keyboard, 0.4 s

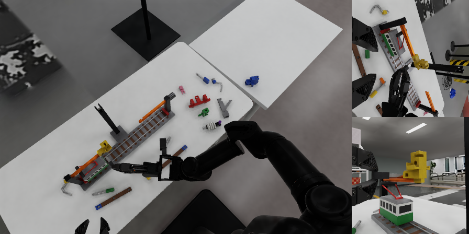R -250 906 154, -100 -2 4, -2 100 -3, 13. L -265 783 -42, -11 56 82, 99 -1 13, 38. Camera 1053, 0 92 39, 100 0 0

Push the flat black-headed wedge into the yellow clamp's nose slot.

R> a3 w2 x13
